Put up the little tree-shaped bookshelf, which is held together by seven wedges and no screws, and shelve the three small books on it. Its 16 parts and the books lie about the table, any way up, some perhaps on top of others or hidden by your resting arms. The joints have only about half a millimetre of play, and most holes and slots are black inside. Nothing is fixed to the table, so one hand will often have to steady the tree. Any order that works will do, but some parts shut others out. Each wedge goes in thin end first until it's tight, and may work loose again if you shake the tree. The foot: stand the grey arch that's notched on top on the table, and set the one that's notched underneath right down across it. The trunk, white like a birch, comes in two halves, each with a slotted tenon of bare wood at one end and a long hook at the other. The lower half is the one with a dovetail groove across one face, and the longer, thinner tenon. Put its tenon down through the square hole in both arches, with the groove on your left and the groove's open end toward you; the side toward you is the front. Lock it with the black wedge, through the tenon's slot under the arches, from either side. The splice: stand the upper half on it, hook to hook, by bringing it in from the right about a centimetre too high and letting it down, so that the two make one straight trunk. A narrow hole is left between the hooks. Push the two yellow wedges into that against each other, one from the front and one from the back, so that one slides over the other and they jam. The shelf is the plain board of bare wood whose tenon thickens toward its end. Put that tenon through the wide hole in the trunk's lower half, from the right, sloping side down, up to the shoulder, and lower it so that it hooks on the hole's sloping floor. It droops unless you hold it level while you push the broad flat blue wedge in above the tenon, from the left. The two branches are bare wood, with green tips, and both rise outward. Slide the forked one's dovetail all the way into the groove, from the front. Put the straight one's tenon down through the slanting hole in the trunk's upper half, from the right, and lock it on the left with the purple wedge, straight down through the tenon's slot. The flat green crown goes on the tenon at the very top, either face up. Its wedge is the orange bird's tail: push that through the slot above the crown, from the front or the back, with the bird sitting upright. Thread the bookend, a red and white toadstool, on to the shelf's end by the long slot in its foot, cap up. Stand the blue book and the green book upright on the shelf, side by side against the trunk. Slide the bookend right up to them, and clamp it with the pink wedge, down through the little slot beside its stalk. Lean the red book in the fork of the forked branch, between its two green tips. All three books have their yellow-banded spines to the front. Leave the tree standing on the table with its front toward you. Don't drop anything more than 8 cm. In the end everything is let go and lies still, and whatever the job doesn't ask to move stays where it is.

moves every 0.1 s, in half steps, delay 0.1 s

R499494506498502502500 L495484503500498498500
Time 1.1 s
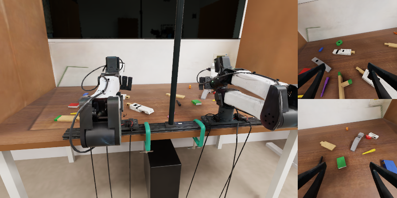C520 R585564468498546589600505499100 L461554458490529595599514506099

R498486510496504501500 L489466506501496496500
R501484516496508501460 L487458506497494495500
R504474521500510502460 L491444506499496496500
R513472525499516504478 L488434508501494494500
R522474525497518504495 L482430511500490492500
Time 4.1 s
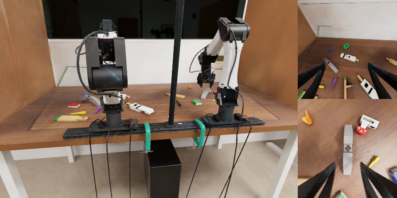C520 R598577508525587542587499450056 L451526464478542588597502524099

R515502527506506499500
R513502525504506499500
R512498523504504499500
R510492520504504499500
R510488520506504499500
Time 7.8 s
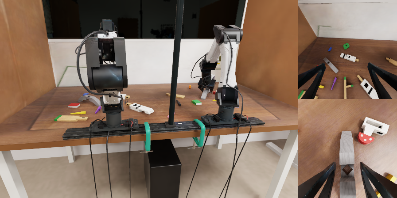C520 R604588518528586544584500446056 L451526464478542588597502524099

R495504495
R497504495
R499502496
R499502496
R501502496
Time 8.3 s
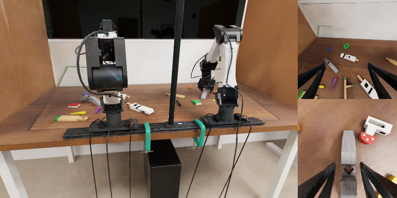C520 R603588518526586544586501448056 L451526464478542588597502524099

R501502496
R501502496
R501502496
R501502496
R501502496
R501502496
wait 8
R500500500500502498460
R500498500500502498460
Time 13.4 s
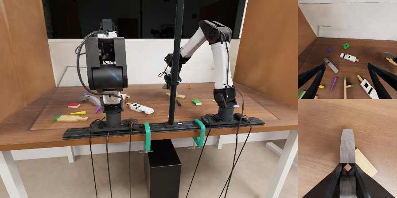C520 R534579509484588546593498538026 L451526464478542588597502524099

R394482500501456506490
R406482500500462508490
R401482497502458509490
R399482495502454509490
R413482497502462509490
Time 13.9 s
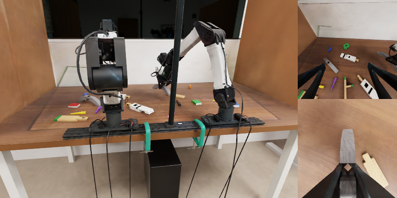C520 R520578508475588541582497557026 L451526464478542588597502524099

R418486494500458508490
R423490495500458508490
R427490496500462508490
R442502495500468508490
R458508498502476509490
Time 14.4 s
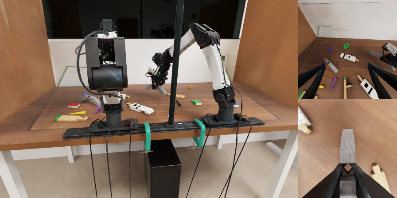C520 R510579507467588534569498572026 L451526464478542588597502524099

R465512503502482509490
R469512502502484509490
R474518499498486508490
R478520498498488508490
R480522498499488506490
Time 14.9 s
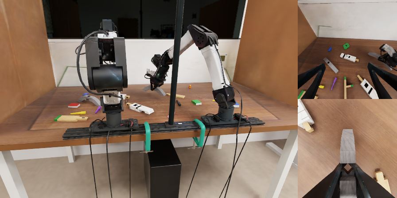C520 R507581507464587533564497577026 L451526464478542588597502524099

R484524497497488506490
R484522497497490506490
R485516495497492506490
R485510495497492506490
R486508497497494506490
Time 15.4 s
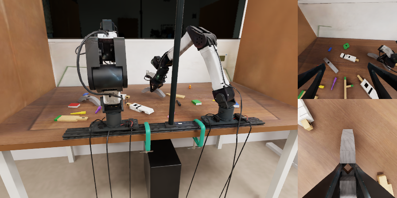C520 R507584507463587532562497579026 L451526464478542588597502524099

R486508497497494507490
R486508497497494507490
R488506498499494506490
R493504497
R496502499
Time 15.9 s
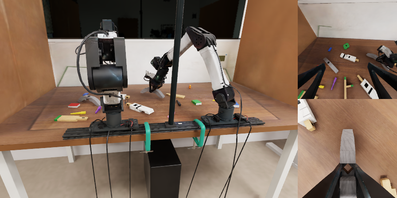C520 R505584507460587530560499580026 L451526464478542588597502524099

hold
hold
hold
hold
R498508498
R498516498
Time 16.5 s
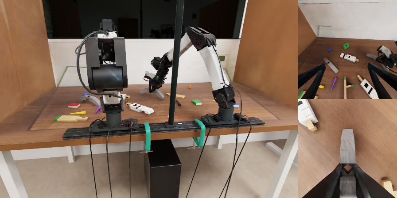C520 R505585507459586530559500581026 L451526464478542588597502524099

R499522496
R501518496
R500514498
R500512500
R500512500
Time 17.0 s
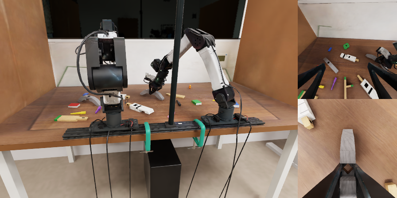C520 R505588507459586530559500581026 L451526464478542588597502524099

R503514496
R500514498
R502512498
R502512498
R503512496
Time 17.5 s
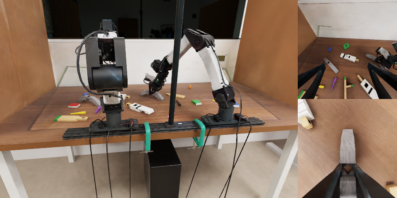C520 R504589507459586530559500581026 L451526464478542588597502524099

R503512496
R503512496
R503512496
R503512496
R503512496
R498486510504502503490
R493458525509502508490
R488434538514502513490
R485432536514500513490
R485432534514500513538
R486436532514502513538
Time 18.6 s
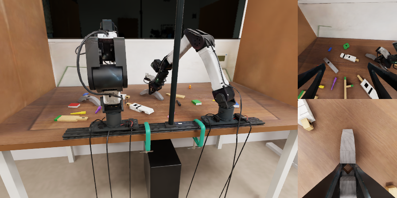C520 R504588508457585531559500581034 L451526464478542588597502524099

R488440528512502511521
R491442525511502508500
R491444523511502508500
R491444523511502508500
R509442506507502505500 L487528504495492495460
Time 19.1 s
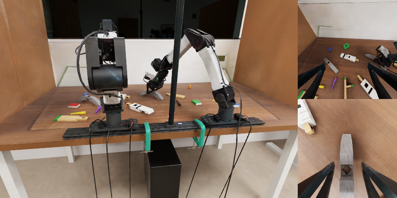C520 R503586509456583533559499581063 L451526464478542588597502524099

R525444487502500500500 L473554505489484492460
R539458467494500497500 L462582507484476489478
R533486466493500495500 L469574504486480489495
R544490464491498492500 L465572501484474487500
R556484464489498492500 L457572502485470485500
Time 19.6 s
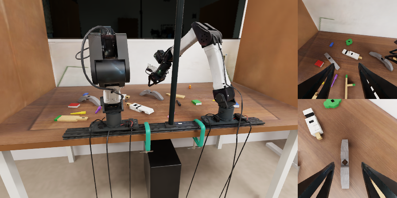C520 R506573509454581536560498580063 L446535465472549583595500531056

R555478470493500493500 L459572502485470485500
R561470479 L459574500485468485500
R569480479493498495500 L461568501487468485500
R576490478491498492500 L460566498484468487500
R579500483491496492500 L457558502485464485500
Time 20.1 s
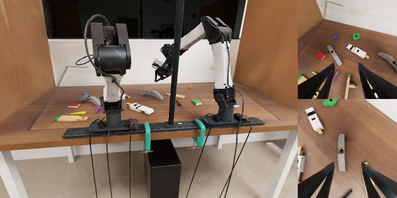C520 R518564506456583535561499579063 L439547467464560572588497547055

R581508481490494490500 L456546508487460485500
R565516480489494492500 L462526509494466489500
R563512478491494494500 L464514509496466491500
R569508473491494494500 L464516507496466491500
R574502474493494495500 L466522508492466490500
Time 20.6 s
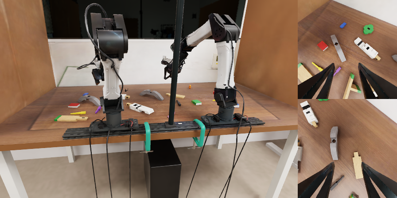C520 R533560506459585533561499579063 L432559468459573555578497563055

R547508479494494497500 L464532505488460488500
R518516479494494497500 L464534509484456487500
R503528476490494498500 L463536511484452487500
R503530476488496498500 L463536513484452487500
R503530476488496498500 L472518509493462493500
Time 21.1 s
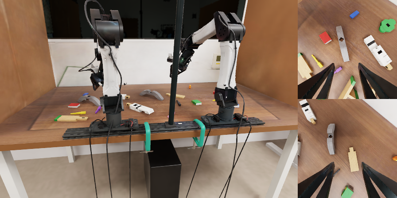C520 R541557506459585534561497579063 L427568470457584533562501579055

R504530478491498496500 L474516509498472498500
R503524484493498497500 L478514508502480500500
R502514492 L478520508500484500500
R501508496 L480516508502488500500
R498506498 L480510510502490502500
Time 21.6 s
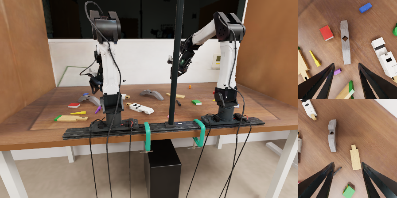C520 R541560504460586530560500580063 L423574471457587523551502586055

R498506498 L484508509502490502500
R498506498 L484508511502490502500
R500506498 L484508509502490502500
R500506500 L482508509504492503500
R500506500 L486502508504492503500
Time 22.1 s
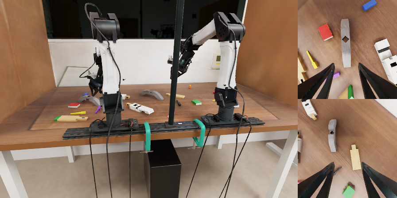C520 R541560504460587530560500580063 L422578473458588521549503587055

R500506500 L489498504504494503500
R500506500 L491498502502494502500
R500504500 L493496503502494502500
L493496505502494502500
L493496503504496503500
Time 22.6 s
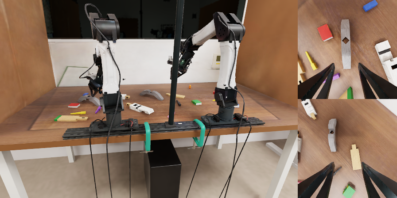C520 R541560503460587530560500580063 L421578473457588521548502588055

L494496501
L496498499
hold
hold
hold
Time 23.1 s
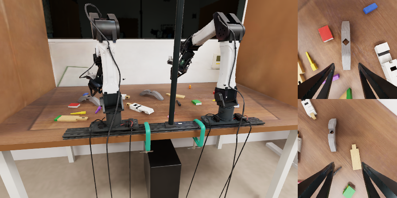C520 R541560503460587530560500580063 L420578474456587521546502589055

hold
hold
L489518502500498502500
L480530506501498504500
L484538499
L492546490492500498500
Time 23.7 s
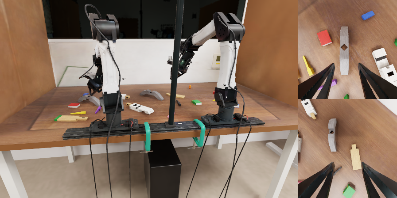C520 R541561503460587530560500580063 L417578477453585524545499589055

L493542493493502497500
L495540493493504497500
L500536492491504496500
L503534493491506496500
L503532494493506497500
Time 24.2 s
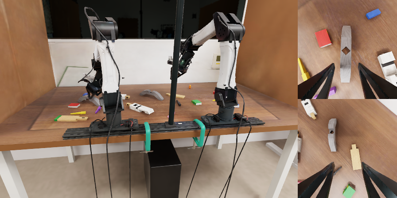C520 R541561503460587530560500580063 L414583477453585523542499591055

L501530496494506497500
L503528494493506497500
L506530491493508497500
L505528493493508497500
L508526491493508497500
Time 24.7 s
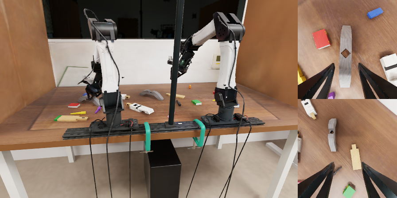C520 R541561503460587530560500580063 L413585478452585523542499591055

L510524492493506495500
L512520492493506495500
L512520492493506495500
L510518492493506495500
L510518492493506495500
L509516494495506495500
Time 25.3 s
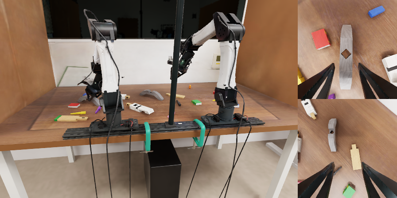C520 R541561503460587530560500580063 L413587478453585522543500590055

L509512494496504497500
L507508495
L505504497
hold
L502500500500502500460
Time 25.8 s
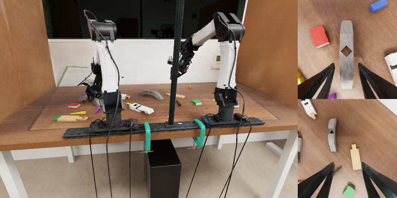C520 R541561503460587530560500580063 L414588477454586521545501589055

L502498502500500500460
L502498502500500500481
L500498502500500500490
L500498502500500500489
L500498502500500500489
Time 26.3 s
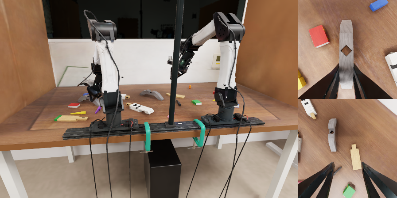C520 R541561503460587530560500580063 L414589476454586521545502589026

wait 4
L496454509506500501490
L492410519509500504490
L497400528513514507490
L496402540518528510490
L514434535513534507490
L528462526507536505490
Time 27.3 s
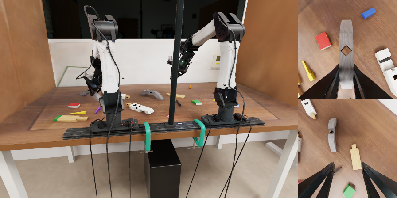C520 R541561503460587530560500580063 L415579478456587525551501586026

L536476523506534503490
L543482521506534503490
L558482526506542503490
L568480529505548505490
L577476535507552505490
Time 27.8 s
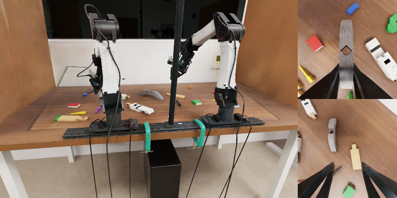C520 R541561503460587530560500580063 L423577481463587532568502573026

L583476534507554503490
L586482531506554503490
L588486527504554501490
L590482530506554501490
L589476536508552502490
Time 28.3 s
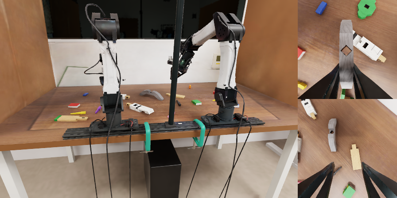C520 R541561503460587530560500580063 L439577486475587542589503546026

L564476527508538502490
L564478527508538502490
L572480528506542501490
L560480526506534499490
L567476531508536500490
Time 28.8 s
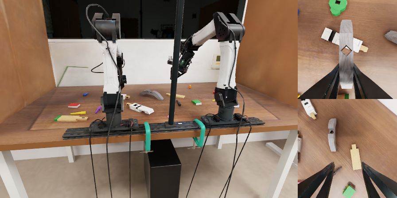C520 R541561503460587530560500580063 L454577489487588546598503521026

L575474535508538500490
L569474534508534500490
L573472535507536497490
L577472535506540499490
L571472532509536498490
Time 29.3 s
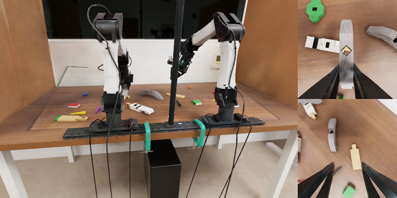C520 R541561503460587530560500580063 L466576492497588547600503500026

L577472531509538498490
L581472532509540498490
L575472531509536498490
L578472529507538497490
L584472531507542497490
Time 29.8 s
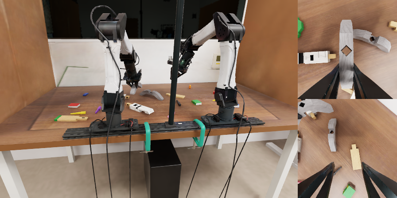C520 R541561503460587530560500580063 L480574496508588546597503477026

L574474529509536496490
L573476524509538496490
L569478522507536495490
L569478524507536495490
L555480519507528495490
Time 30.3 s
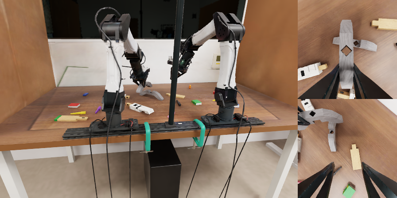C520 R541561503460587530560500580063 L493573498518588543590503456026

L542488516507522495490
L534496515507518495490
L532500514507516495490
L532498514509516496490
L529496516509514494490
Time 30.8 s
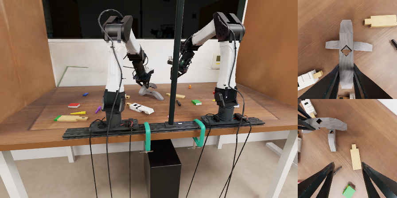C520 R541561503460587530560500580063 L497575499523589540585502447026

L528498514509514494490
L528500512507514495490
L527502507505512495490
L523498507505510495490
L521490508507508495490
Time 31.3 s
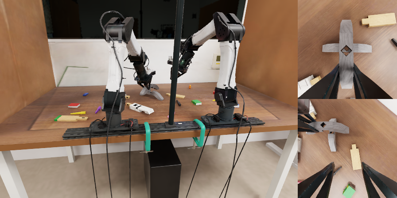C520 R541561503460587530560500580063 L500577500525589539582503443026

L519488508507506495490
L519488508507506495490
L517488509507506495490
L517488509507506495490
L513490505505504495490
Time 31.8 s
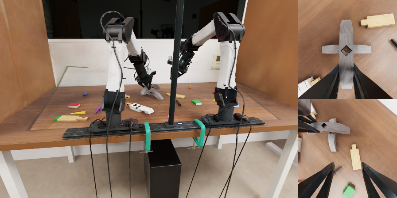C520 R541561503460587530560500580063 L501577500526588540581503441026

L509492504
L506494501
hold
hold
hold
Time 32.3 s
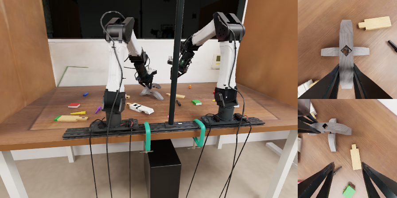C520 R541560503460587530560500580063 L502577501528587541580502440026

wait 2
L493504503
L491510504500498500490
L487516504498496500490
L486520499
L486526497496496501490
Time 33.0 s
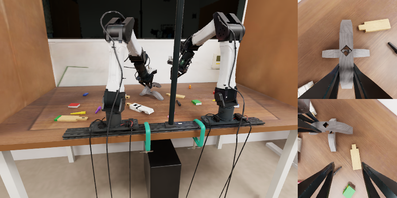C520 R541560503460587530560500580063 L503576502529585543580503440026

L486534497494496501490
L484538497494496501490
L483538495492496500490
L483532493492496500490
L483526493494496501490
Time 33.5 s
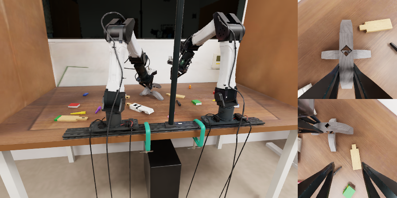C520 R541560503460587530560500580063 L503578503529585544580503440026

L485524493494496501490
L485524493493496503490
L485520495494496501490
L487518495494496501490
L491512496
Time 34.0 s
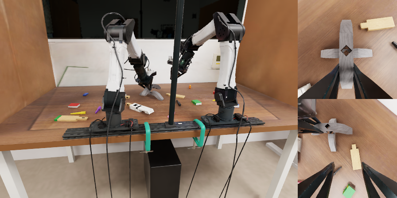C520 R541560503460587530560500580063 L502579503529586543581502441026

L496506497
L498504498
hold
L500506498
L500508498
L500510498
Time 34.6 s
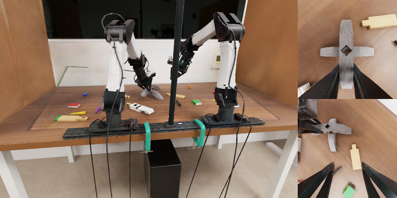C520 R541560503460587530560500580063 L501581502528586542581502441026

L500508500
L502506500
L502506502
L502508502
L502510502
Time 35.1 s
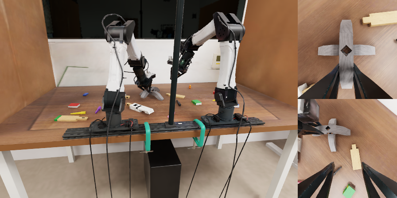C520 R541560503460587530560500580063 L501583501528587541581502441026

L502508502
L502508502
L504504503
L504502503
L504498503
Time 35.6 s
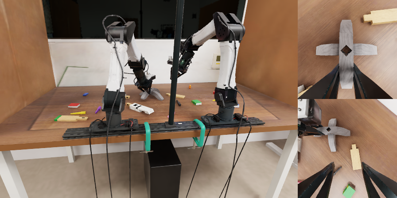C520 R541560503460587530560500580063 L501585501528587541581501441026

L504498503
L504498503
hold
hold
hold
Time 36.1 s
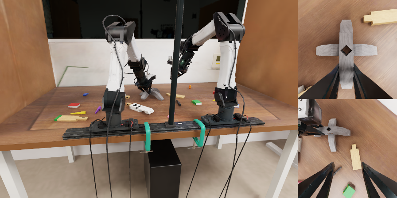C520 R541560503460587530560500580063 L501585501528586542581502442026

L502502502
L501504504
L501506504
L501506504
L502504502500500498490
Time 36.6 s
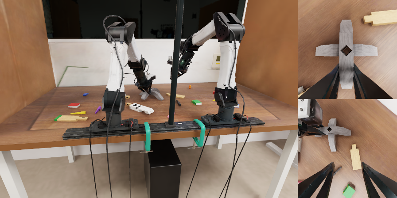C520 R541560503460587530560500580063 L501585502529586542581501442026

L502504500
L498502502502502502490
L495502505503504507490
L492506498499502506490
L489512492497500507490
L494512491495500505490
L498512487492500500490
L501508494496500499490
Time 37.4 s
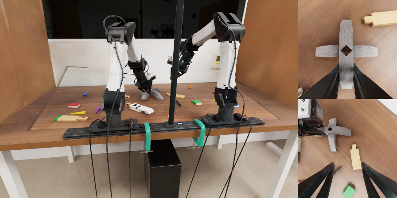C520 R541560503460587530560500580063 L501586502529586542581501442026

L504502501500502498490
L501498504504504501490
L497498507505504505490
L494504501503504507490
L491506494498504508490
